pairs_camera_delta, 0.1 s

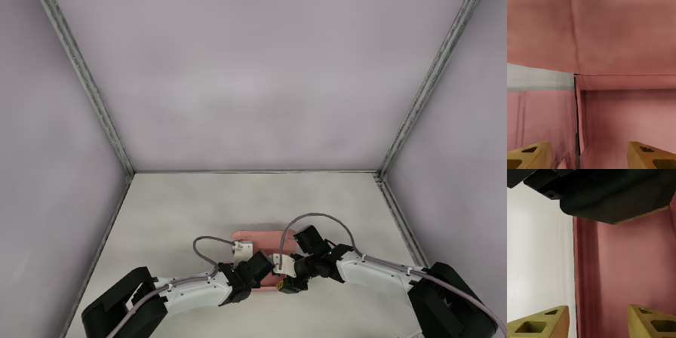R 79 340 788, -62 52 59, 2 -74 68, 32. L -29 324 821, 2 14 99, 100 -2 -2, 41. Camera 861, 1 -70 -71

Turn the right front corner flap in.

R: position x=+0 y=+22 z=+5 rotation rx=-3.1 ry=-1.9 rz=-1.0 grip=+1 | L: position x=-10 y=+7 z=+6 rotation rx=+0.9 ry=-2.4 rz=+0.9 grip=+1
